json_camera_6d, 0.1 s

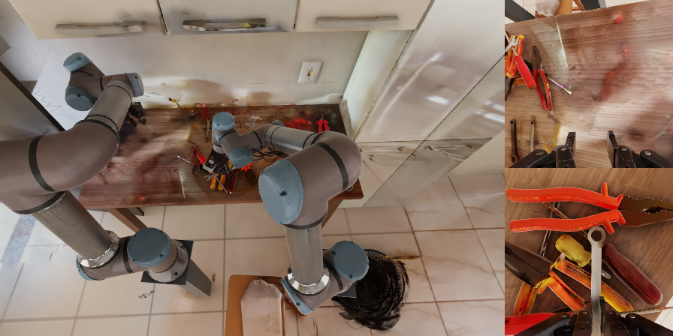R -141 16 1144, -15 57 81, 50 75 -44, 10. L -472 -190 1096, 30 48 82, -95 18 24, 40. Camera 1047, 0 -51 -86
{"right": {"position": [-0.141, 0.016, 1.144], "rotation": [0.854, -0.339, 0.394, 0.499, 0.747, -0.439], "gripper": 0.010}, "left": {"position": [-0.472, -0.190, 1.096], "rotation": [0.034, 0.857, -0.515, -0.952, 0.184, 0.245], "gripper": 0.040}}

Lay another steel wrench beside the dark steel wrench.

{"right": {"position": [-0.139, -0.032, 1.113], "rotation": [0.921, -0.231, 0.312, 0.365, 0.792, -0.490], "gripper": 0.000}, "left": {"position": [-0.471, -0.191, 1.095], "rotation": [0.034, 0.858, -0.513, -0.952, 0.184, 0.245], "gripper": 0.039}}
